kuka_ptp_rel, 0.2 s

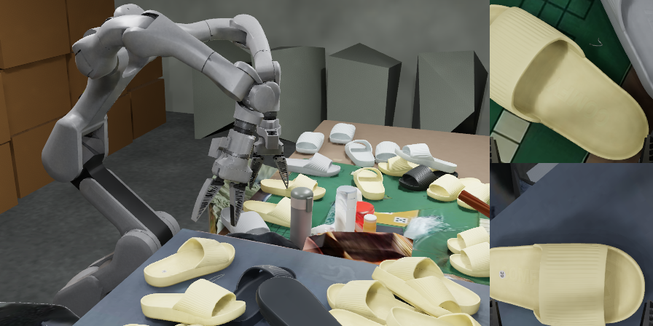R joints 74 -29 -163 -68 23 43 70, 484 -413 226, -21 -32 -93, 52 77 -38, 117. L joints -54 47 122 -111 -85 57 -6, 449 150 99, 5 -14 -99, -90 -44 1, 119. Camera 1026 -1664 879, -32 88 -34, 94 34 0

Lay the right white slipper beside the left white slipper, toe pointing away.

R: GRIP(117.9)
L: PTP_REL {A1 2.21, A2 -1.97, A3 -2.77, A4 -0.65, A5 -12.14, A6 0.51, A7 12.65}
L: GRIP(119.7)
